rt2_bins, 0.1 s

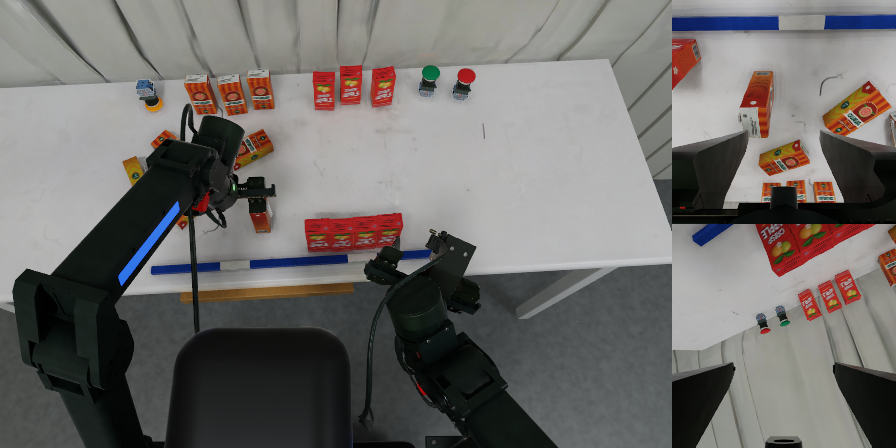R 302 -180 247, 86 -11 -50, 30 90 32, 79. L 433 133 158, 25 0 -97, -3 100 -1, 65. Camera 61 -48 927, 39 -1 -92, -2 -100 0

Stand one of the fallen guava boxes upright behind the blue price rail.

0 123 119 129 118 118 134 13 135 123 123 127 139 128 59
